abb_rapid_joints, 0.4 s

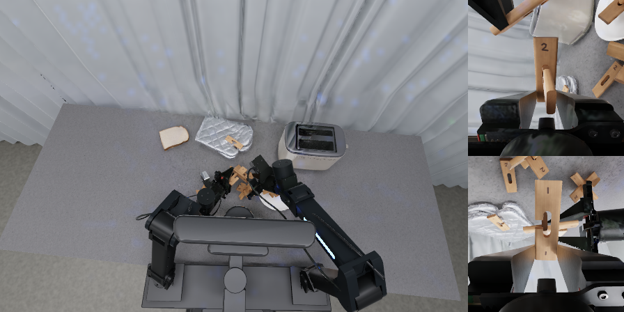R joints 22 86 54 -16 -22 -10, 340 -42 226, 41 59 -70, -69 70 18, 27. L joints -29 117 28 79 3 -102, 383 30 162, 83 -51 -21, -29 -9 -95, 27. Camera 73 25 1054, 39 0 -92, 3 -100 1
T_ROB_R: MoveAbsJ [22.0,85.7,53.9,-15.7,-22.3,-10.0], vmax, fine, tool0;
T_ROB_R: g_MoveTo 27.0;
T_ROB_L: MoveAbsJ [-29.1,116.9,28.4,78.5,2.7,-101.6], vmax, fine, tool0;
T_ROB_L: g_MoveTo 26.7;

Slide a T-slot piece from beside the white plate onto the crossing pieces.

T_ROB_R: MoveAbsJ [23.0,87.6,55.6,-13.0,-22.6,-11.7], vmax, fine, tool0;
T_ROB_R: g_MoveTo 15.2;
T_ROB_L: g_MoveTo 15.3;
